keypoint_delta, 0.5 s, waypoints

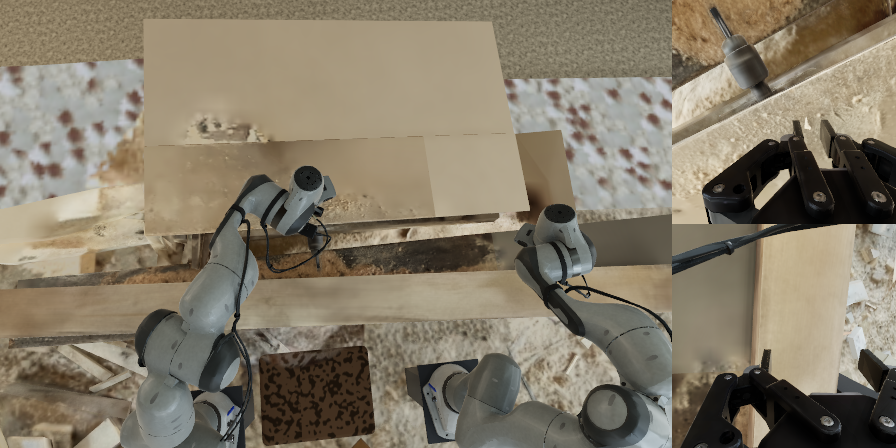R 638 1332 161, 24 91 -34, 9 -37 -92, 85. L -100 1324 364, -13 99 3, -92 -13 36, 23. Camera 1489, 1 97 24, 100 -1 0

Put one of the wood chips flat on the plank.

R500500500500498496499502504 L498517500496499501505500498
